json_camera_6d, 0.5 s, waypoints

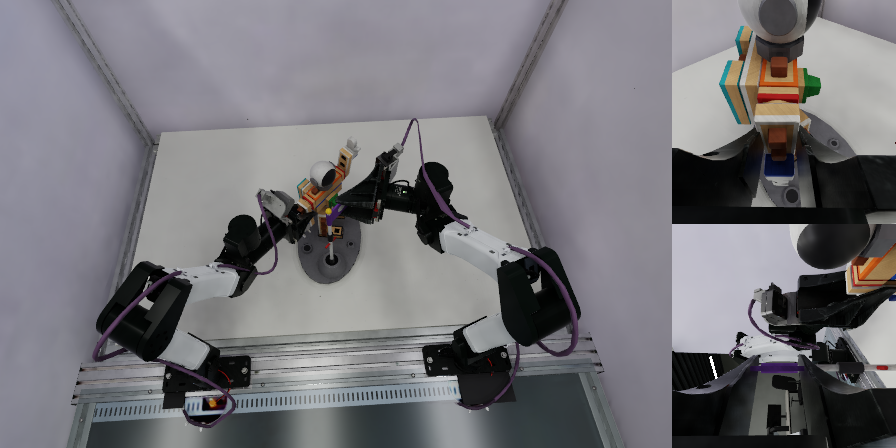R 13 -46 836, -98 -18 11, 2 45 89, 43. L -75 -34 965, 66 -64 40, 75 57 -34, 31. Camera 974, -1 -51 -86
{"right": {"position": [0.013, -0.046, 0.836], "rotation": [0.208, -0.873, 0.440, 0.018, 0.454, 0.891], "gripper": 0.043}, "left": {"position": [-0.075, -0.034, 0.965], "rotation": [0.009, -0.520, -0.854, 0.750, 0.568, -0.338], "gripper": 0.031}}

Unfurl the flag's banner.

{"right": {"position": [0.013, -0.047, 0.837], "rotation": [0.209, -0.872, 0.442, 0.022, 0.456, 0.890], "gripper": 0.076}, "left": {"position": [-0.075, -0.034, 0.965], "rotation": [0.009, -0.521, -0.854, 0.749, 0.569, -0.339], "gripper": 0.027}}
